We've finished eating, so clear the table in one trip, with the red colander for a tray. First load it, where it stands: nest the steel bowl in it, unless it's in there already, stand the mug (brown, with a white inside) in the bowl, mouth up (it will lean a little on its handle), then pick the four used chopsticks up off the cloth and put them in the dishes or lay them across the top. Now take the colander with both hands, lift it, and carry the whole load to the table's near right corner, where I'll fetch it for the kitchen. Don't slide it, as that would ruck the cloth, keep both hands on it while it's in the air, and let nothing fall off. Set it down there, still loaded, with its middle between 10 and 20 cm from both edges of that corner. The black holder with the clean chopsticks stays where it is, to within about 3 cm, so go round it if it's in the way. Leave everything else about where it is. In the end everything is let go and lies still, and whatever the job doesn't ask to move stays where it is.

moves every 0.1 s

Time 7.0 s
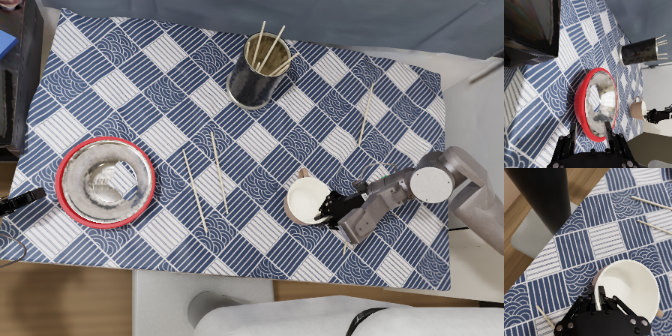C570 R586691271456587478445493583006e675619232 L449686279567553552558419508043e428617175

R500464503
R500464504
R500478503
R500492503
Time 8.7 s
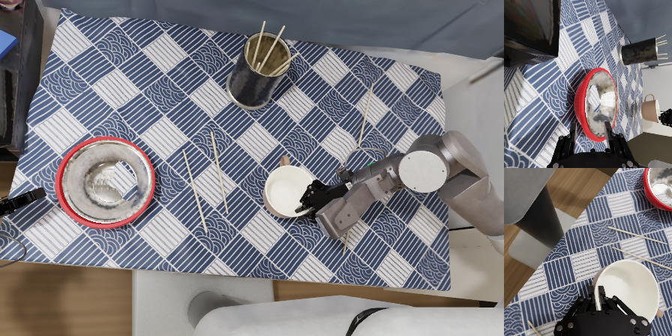C570 R567673273456587480446492583006e667626248 L449686279567553552558419508043e428617175

R465489502502499501495
R464490501
R464491501e476499533
R464492500e476493533
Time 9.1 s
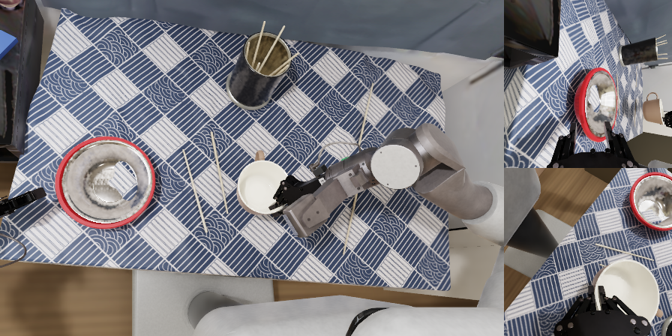C570 R554670273455587480446491583006e658629259 L449686279567553552558419508043e428617175

R465494502502499500495
R463495502
R464496501
R464498501e471490526
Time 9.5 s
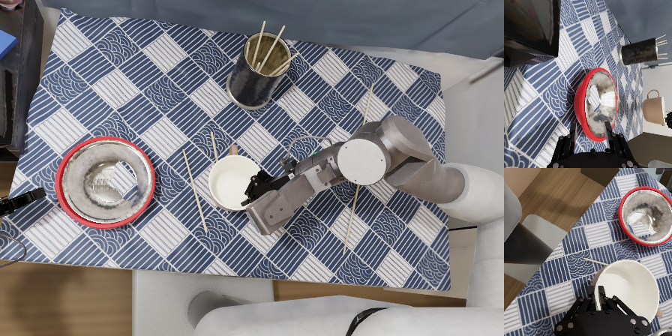C570 R538667274454587481445490583006e645629272 L449686279567553552558419508043e428617175

R463500501501499501495e471486525
R465501503
R465502501
R463504500
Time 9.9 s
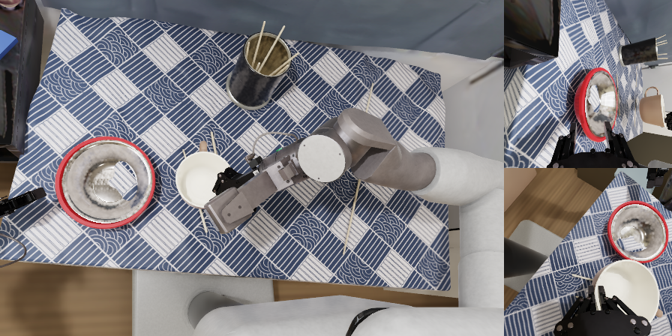C570 R526668275454587482445488583006e635627279 L449686279567553552558419508043e428617175

R464505500501500500495e468493515
R464507500e468492513
R465509502502499500495
R465509501
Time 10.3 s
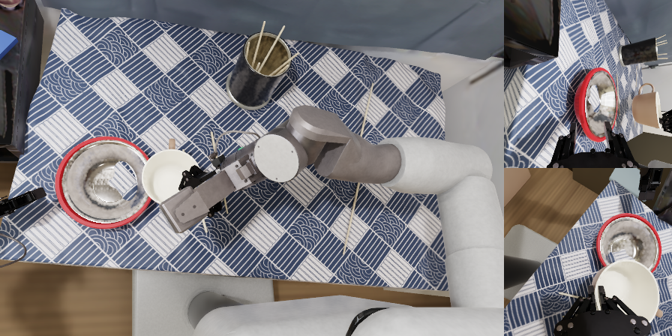C570 R509670275454587483445487583006e620625284 L449686279567553552558419508043e428617175

R465510500
R464511500
R465511500501500500495
R465511500
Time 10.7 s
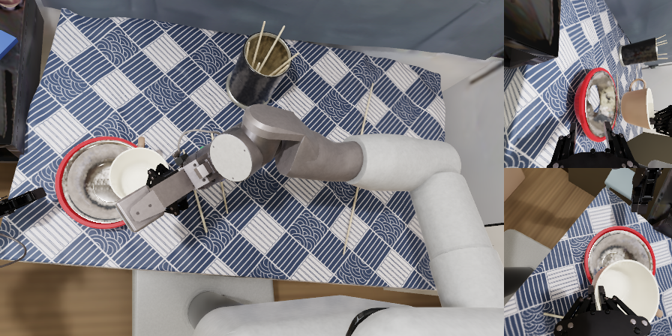C570 R497674276453587484446486583006e608627285 L449686279567553552558419508043e428617175

R465512499
R465512499500499501495
R474519499
R483524499
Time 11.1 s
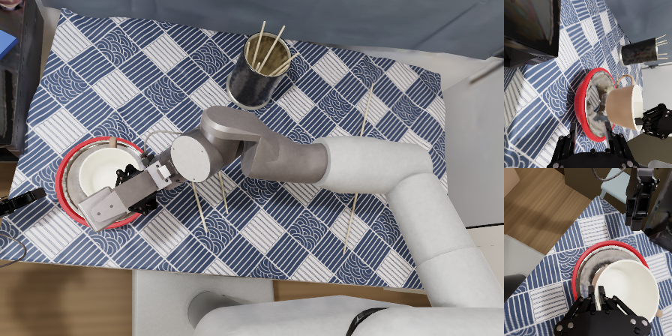C570 R484680277453587484445485582006e596629284 L449686279567553552558419508043e428617175

R490525499
R494520498
R498517498
R500514499
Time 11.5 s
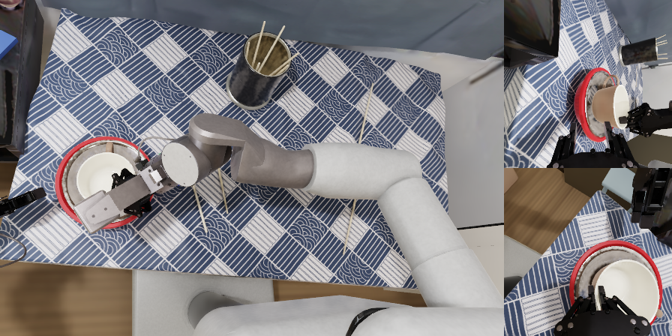C570 R482687277453587484445486583006e594632282 L449686279567553552558419508043e428617175

R500511499
R500510500
R500507500
R500507500
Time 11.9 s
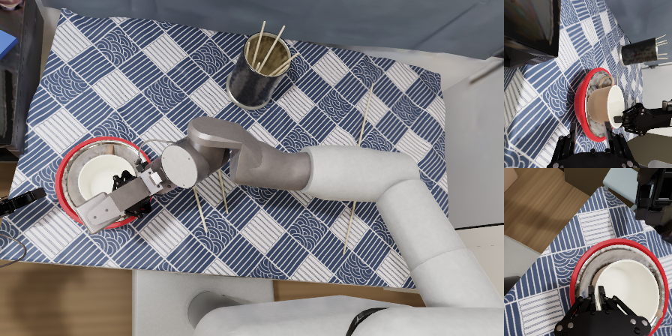C570 R482690277453587484445486583006e594633281 L449686279567553552558419508043e428617175

R499507499
R500509499e500499500
R500507499e500498501
R500503501501500500514
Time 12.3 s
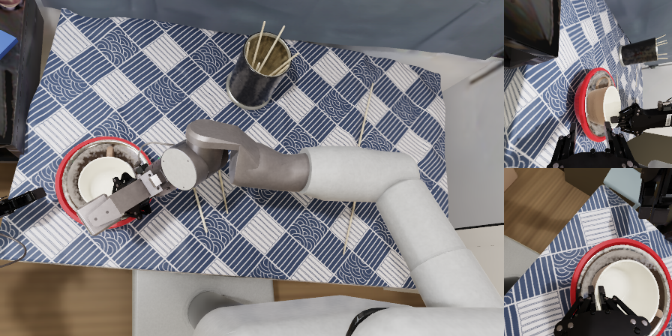C570 R482693276453586484445486582006e594633281 L449686279567553552558419508043e428617175

R500502501501500500509
R501502500501500499507
R501502500
R501502499
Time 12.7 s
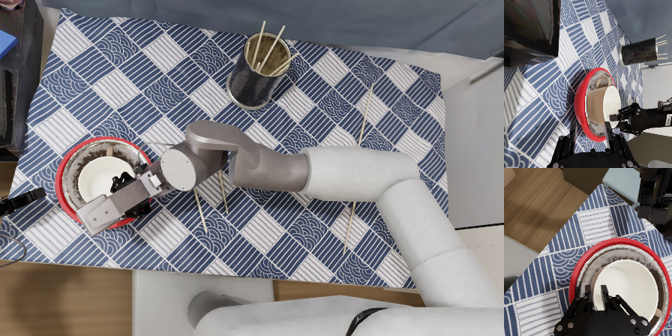C570 R482693277453587485445485582015e594633282 L449686279567553552558419508043e428617175

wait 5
R502485500
R504469501
R514468510500505502506
R525478517500511502506
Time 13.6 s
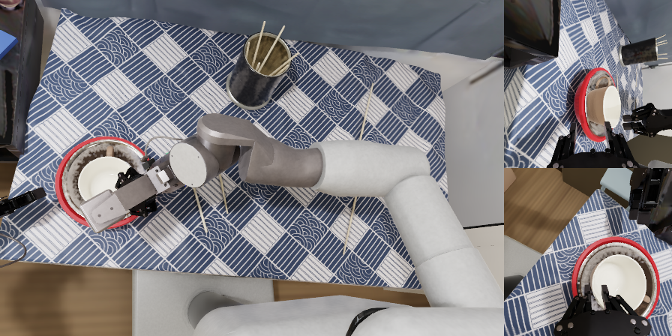C570 R486684278452587487449485585018e598631283 L449686279567553552558419508043e428617175

R519491512500508501500
R519498510500508502500
R526502514499513502500
R529503515499513501500
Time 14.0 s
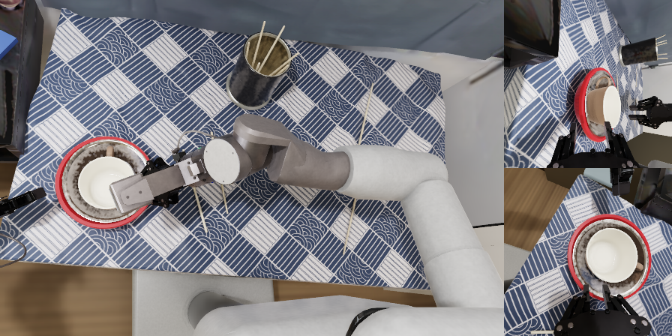C570 R496683284449586494463484592020e609634282 L449686279567553552558419508043e428617175

R528502514499513501500
R530502515499514502500
R528502514499513502500
R529502514499513501500
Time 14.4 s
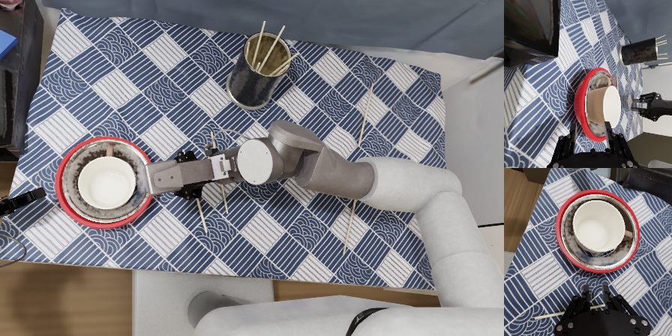C570 R507684289448585504481484597020e620640277 L449686279567553552558419508043e428617175

R531502516499514502500
R529503515499513502500
R529504514499513501500e525508485
R530503515499514501500e525508483
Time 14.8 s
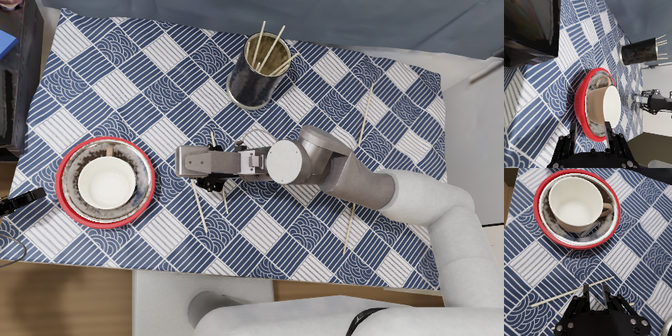C570 R519685296448584513500485599020e630644271 L449686279567553552558419508043e428617175

R529502515499513501500
R529502514499513502500
R531503516499514502500
R530504515499513501500
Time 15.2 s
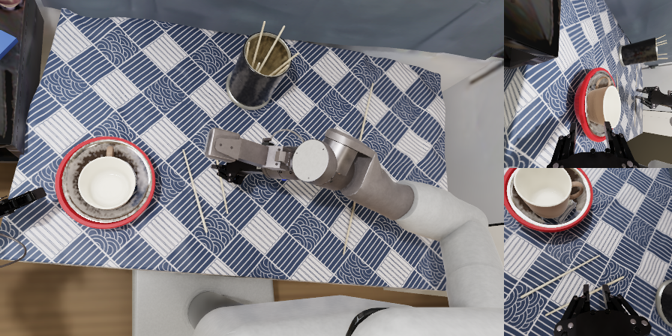C570 R531686302449583522519486597020e639646264 L449686279567553552558419508043e428617175

R530503516500513501500
R532502517500514501500
R530503515499513501500e519497487
R530503516500513501500
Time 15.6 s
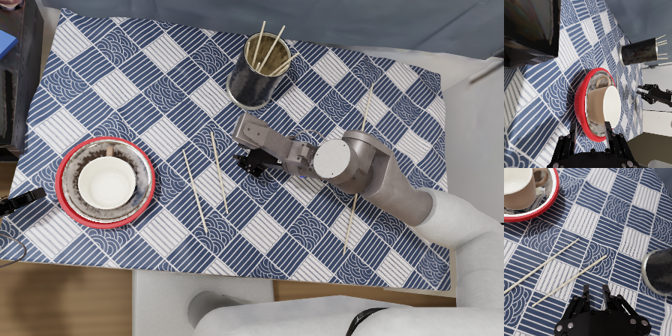C570 R543687308453583531537487592020e647646259 L449686279567553552558419508043e428617175

R532502517500514501500
R529503514499513501500
R529503515499513501500
R532503516499514501500e514498485
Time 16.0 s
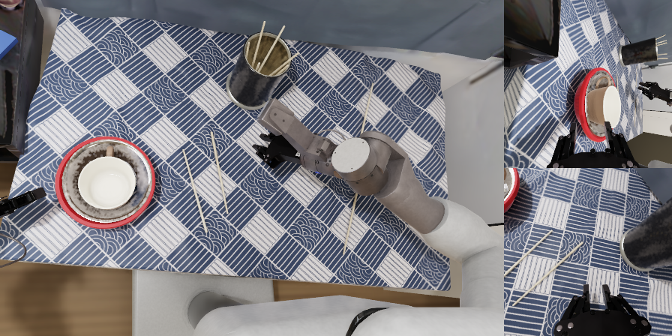C570 R554688314458582538554489583020e651647252 L449686279567553552558419508043e428617175

R530503514500513501500e514495488
R530502516500513501500
R532503516500514501500
R530503516500514501500
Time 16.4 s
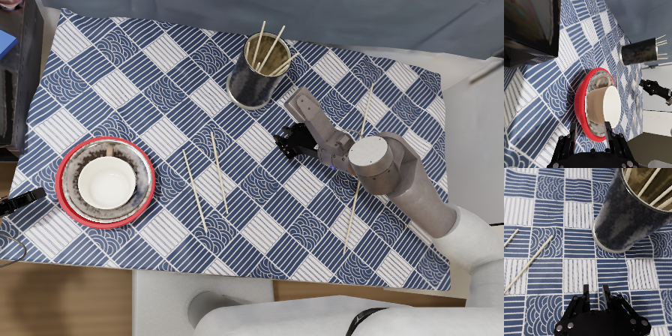C570 R567689320465582546569489571020e655647247 L449686279567553552558419508043e428617175

R530504514499514501500e511492493
R532503516499514502500e514487495
R532502518500513500500
R531502517500513501500
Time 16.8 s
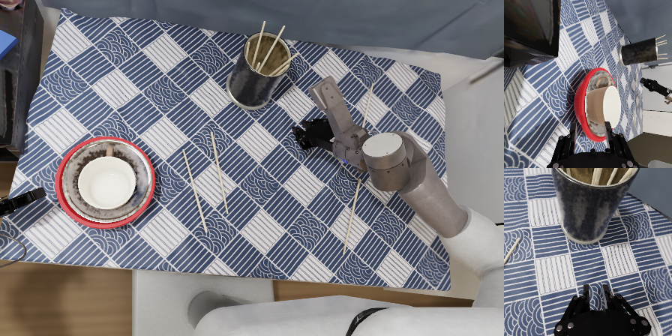C570 R578690326472581551581492557020e659644244 L449686279567553552558419508043e428617175

R532503516500514502500e509491496
R531503515500514501500e510488499
R532503516500513500500
R532502518500514500500
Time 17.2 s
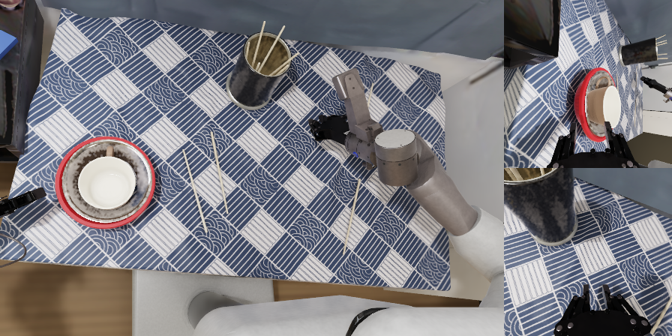C570 R589691331479581555590494543020e662642242 L449686279567553552558419508043e428617175

R531502517499514500500
R529502515499513502500e504495500
R532502517500514502500e505493500
R533501517500514500500
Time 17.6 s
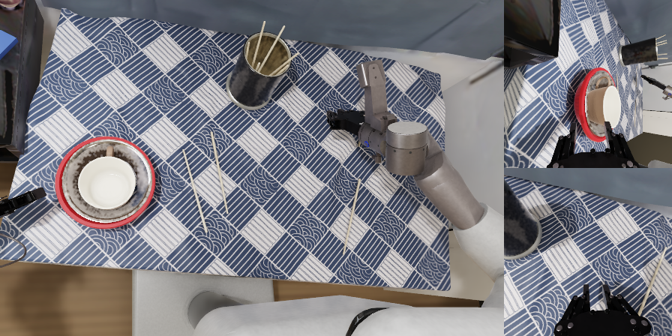C570 R603693338491582557597495523020e663641242 L449686279567553552558419508043e428617175

R530501516500514501500
R531501518500514501500
R530502515500513501500
R529501516500513502500
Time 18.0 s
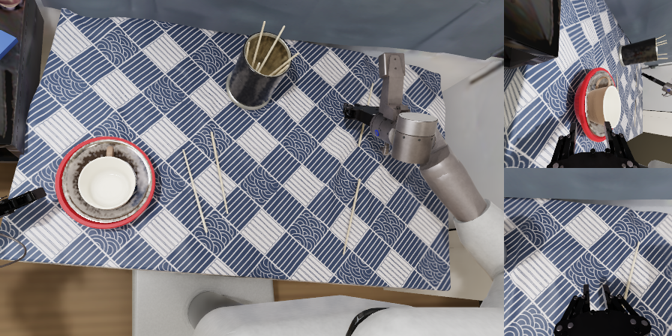C570 R613693343499582557600496507020e662641242 L449686279567553552558419508043e428617175

R532501517500515502500
R529501516500514501500
R528501516500513501500
R528501516500513501500
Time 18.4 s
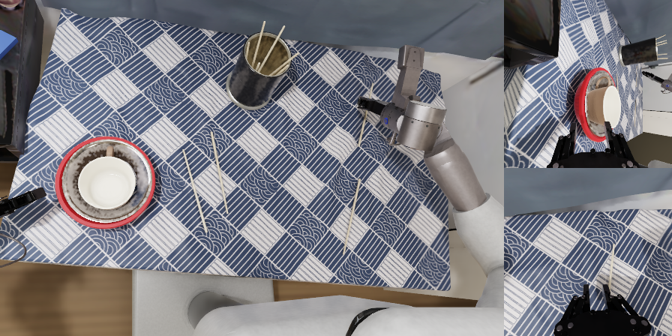C570 R625695348509582556599498488020e660642244 L449686279567553552558419508043e428617175

R526500514500512501500
R516499510501508502500
R511504508501505501500
R509509506500504501500
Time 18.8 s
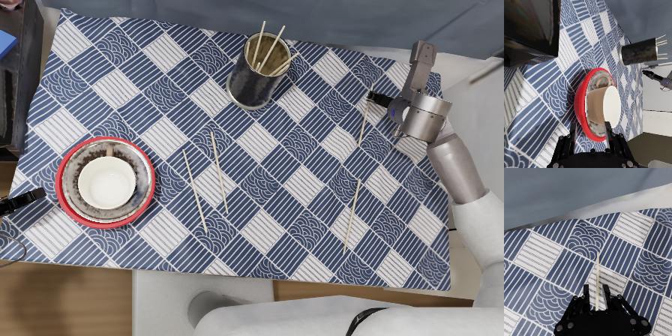C570 R633696353514582555597499475020e659643245 L449686279567553552558419508043e428617175

R508510504500504501500
R507507503500503500500
R505507502500502500500
R504506503500502500500
